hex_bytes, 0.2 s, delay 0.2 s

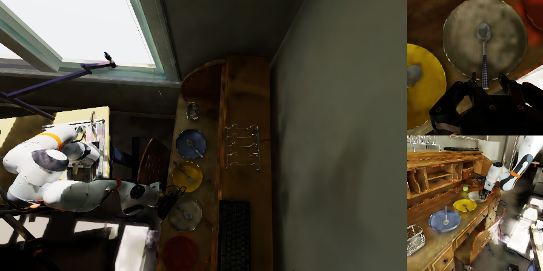R -204 1210 -91, 33 92 -22, -56 0 -83, 49. Camera 1270, 0 96 28, 100 0 0

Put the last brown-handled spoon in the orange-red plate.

7DA6E46957FA7BA7FA679
